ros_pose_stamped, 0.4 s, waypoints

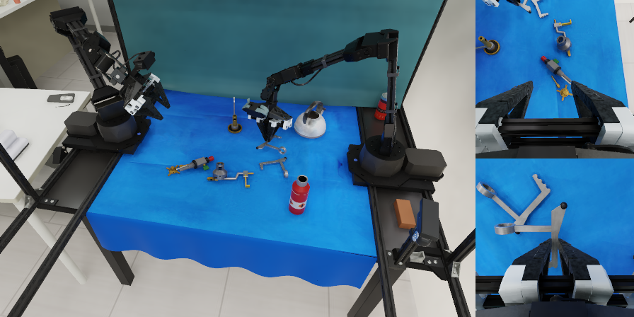R 32 -86 61, -31 2 -95, 43 89 -12, 9. L -87 232 232, -1 -72 -70, -100 2 -1, 55. Camera -819 -128 792, 70 13 -70, 17 -99 -1
right_pose: {position: {x: 0.0323, y: -0.0856, z: 0.0610}, orientation: {x: -0.229, y: -0.961, z: 0.026, w: 0.154}}
right_gripper: {position: 0.0093}
left_pose: {position: {x: -0.0867, y: 0.2325, z: 0.2316}, orientation: {x: 0.644, y: -0.659, z: 0.275, w: 0.275}}
left_gripper: {position: 0.0550}

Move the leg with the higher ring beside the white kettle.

right_pose: {position: {x: 0.0704, y: -0.1121, z: 0.0467}, orientation: {x: -0.231, y: -0.960, z: 0.032, w: 0.156}}
right_gripper: {position: 0.0000}
left_pose: {position: {x: -0.0869, y: 0.2331, z: 0.2314}, orientation: {x: 0.645, y: -0.658, z: 0.276, w: 0.274}}
